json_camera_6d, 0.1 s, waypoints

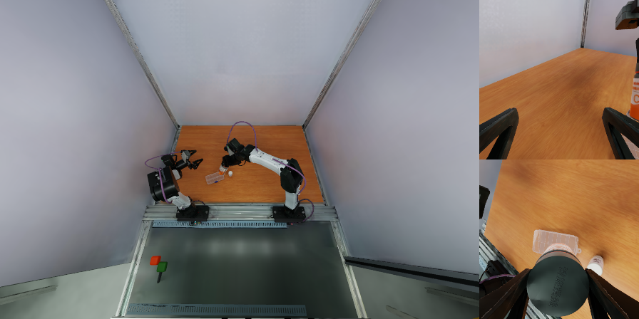R -85 26 914, -57 31 76, 77 -13 63, 50. L -280 -25 943, 78 -49 39, 62 68 -40, 82. Camera 967, 0 -50 -86
{"right": {"position": [-0.085, 0.026, 0.914], "rotation": [-0.295, -0.941, 0.165, 0.768, -0.130, 0.627], "gripper": 0.050}, "left": {"position": [-0.280, -0.025, 0.943], "rotation": [0.066, -0.549, -0.833, 0.622, 0.675, -0.396], "gripper": 0.082}}

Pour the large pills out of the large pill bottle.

{"right": {"position": [-0.070, 0.000, 0.900], "rotation": [-0.105, -0.968, 0.230, 0.739, 0.079, 0.669], "gripper": 0.008}, "left": {"position": [-0.234, -0.014, 0.947], "rotation": [0.069, -0.555, -0.829, 0.519, 0.730, -0.445], "gripper": 0.081}}
